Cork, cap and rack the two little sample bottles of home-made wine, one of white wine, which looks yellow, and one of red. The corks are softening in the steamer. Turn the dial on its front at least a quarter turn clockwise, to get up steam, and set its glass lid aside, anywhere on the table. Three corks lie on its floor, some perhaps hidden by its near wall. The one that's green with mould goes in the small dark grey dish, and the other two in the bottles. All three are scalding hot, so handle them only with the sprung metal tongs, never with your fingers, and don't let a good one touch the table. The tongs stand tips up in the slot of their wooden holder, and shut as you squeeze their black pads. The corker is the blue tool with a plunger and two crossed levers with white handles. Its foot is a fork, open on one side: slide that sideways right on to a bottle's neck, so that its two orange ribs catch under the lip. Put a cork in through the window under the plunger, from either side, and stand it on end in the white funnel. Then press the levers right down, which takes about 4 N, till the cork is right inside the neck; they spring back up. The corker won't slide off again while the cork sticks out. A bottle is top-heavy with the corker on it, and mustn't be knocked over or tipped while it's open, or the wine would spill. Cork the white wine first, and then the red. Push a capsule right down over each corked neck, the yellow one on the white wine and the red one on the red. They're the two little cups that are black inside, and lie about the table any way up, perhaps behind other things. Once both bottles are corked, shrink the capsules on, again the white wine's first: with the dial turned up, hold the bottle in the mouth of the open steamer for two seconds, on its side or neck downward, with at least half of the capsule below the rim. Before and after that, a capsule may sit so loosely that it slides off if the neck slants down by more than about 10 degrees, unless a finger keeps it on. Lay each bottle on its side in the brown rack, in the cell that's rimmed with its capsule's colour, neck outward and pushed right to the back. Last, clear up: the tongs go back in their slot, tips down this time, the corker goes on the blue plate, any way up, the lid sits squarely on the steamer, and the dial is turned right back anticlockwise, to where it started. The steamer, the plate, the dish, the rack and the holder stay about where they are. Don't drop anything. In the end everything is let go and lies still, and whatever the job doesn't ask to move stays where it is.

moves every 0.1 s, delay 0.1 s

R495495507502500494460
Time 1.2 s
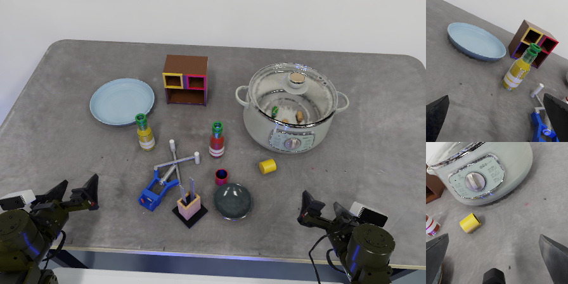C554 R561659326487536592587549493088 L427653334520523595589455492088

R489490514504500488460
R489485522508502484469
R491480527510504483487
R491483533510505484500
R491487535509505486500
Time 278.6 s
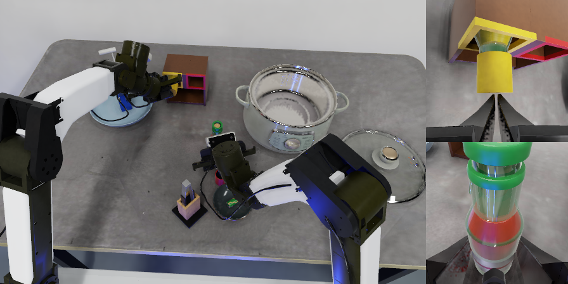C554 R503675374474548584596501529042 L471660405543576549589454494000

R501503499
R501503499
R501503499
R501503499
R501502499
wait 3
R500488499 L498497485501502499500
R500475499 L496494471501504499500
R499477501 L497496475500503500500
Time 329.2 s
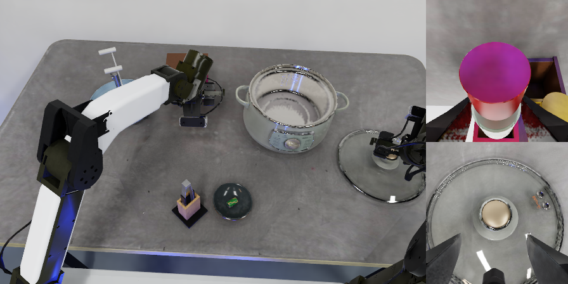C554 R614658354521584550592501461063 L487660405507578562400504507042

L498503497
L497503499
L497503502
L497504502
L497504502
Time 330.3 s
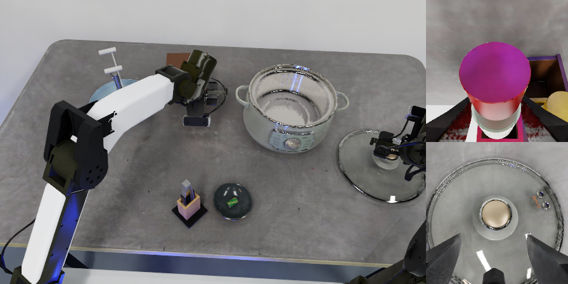C554 R614658354521584550592501461063 L488660406506578562400503506042

L496501498
L498501499
L499501498
hold
hold
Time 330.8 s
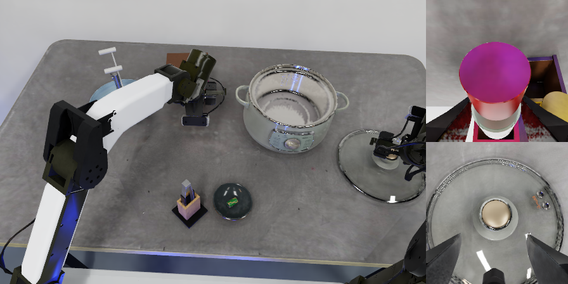C554 R614658354521584550592501461063 L487661406505578562400502506042

L499501496
L499501493
L499500495
L502499499500499499490
L504499500500497499490
L504499500
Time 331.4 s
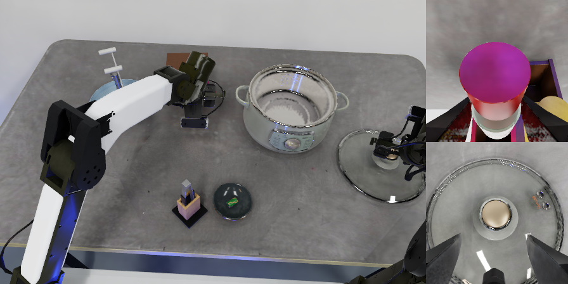C554 R614658354521584550592501461063 L486661405504579561400502504042

L503501499
L501502501
L501501504
L501501505
L501501505
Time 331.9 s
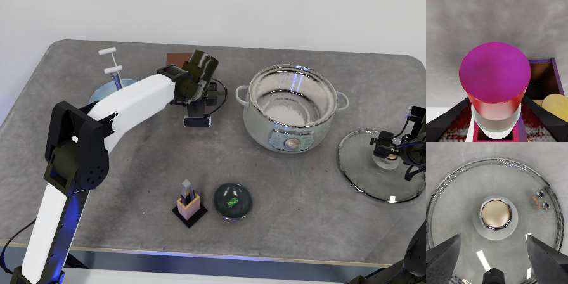C554 R614658354521584550592501461063 L488661405503579561400502503042

L500501503
hold
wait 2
L501501497
L501501495
L502501495
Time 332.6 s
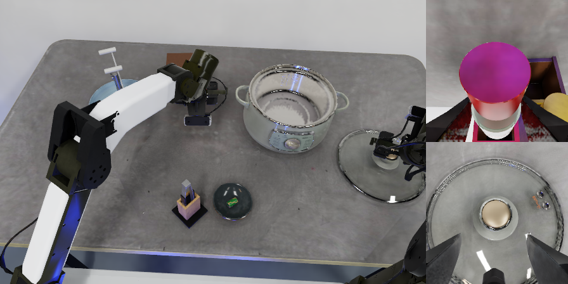C554 R614658354521584550592501461063 L488661406503579561400502503042

L502500497500499500490
L502498498
L501498498
L501498501
L500498503
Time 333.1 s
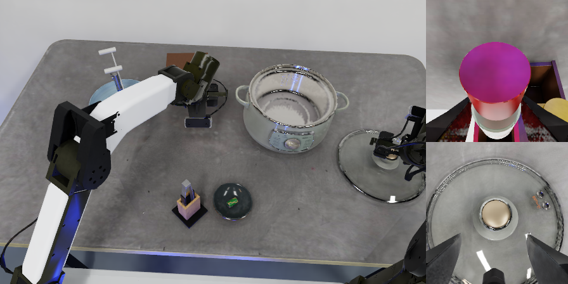C554 R614658354521584550592501461063 L488662405503579561400502502042

L500498505
L500500505
L500501503
hold
hold
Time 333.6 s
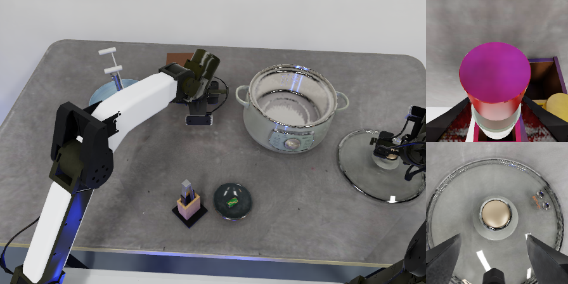C554 R614658354521584550592501461063 L488661407503579561400502502042

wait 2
L500500505
L500500511
L499501513
L499501513499500500490
L501501507
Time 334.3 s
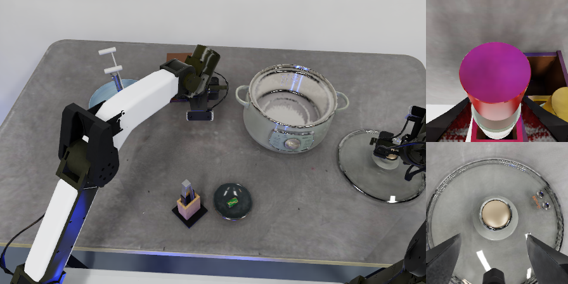C554 R614658354521584550592501461063 L488661412502579562400503500042

L501502505
L501502506
L501502507500500500490
L500502504
L500501504
